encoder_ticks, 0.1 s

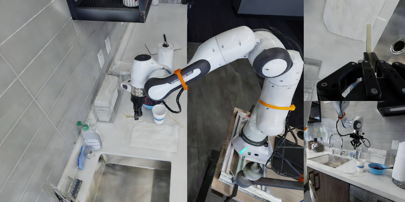R joints 1 13 20 -112 9 131 -25, 578 252 377, 3 21 -98, -64 75 14, 10. Camera 245 708 1157, 31 -58 -76, -88 -47 0
2060,2193,2278,778,2148,3537,1764,10

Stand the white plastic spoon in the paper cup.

2035,2018,2289,542,2328,3699,1583,0
